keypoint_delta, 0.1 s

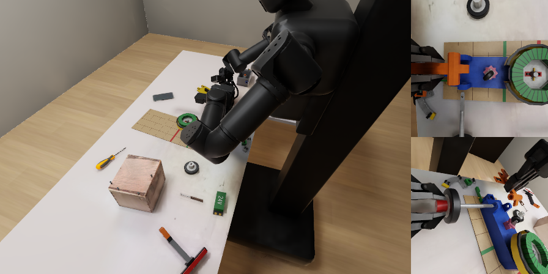R 129 772 955, 4 62 -79, -79 50 36, 23. L 74 721 742, 1 100 0, 41 0 91, 20. Camera 851, 0 73 68, 100 0 0

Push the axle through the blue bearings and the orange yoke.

R500500500482511508518488491 L500506504493500483509500519
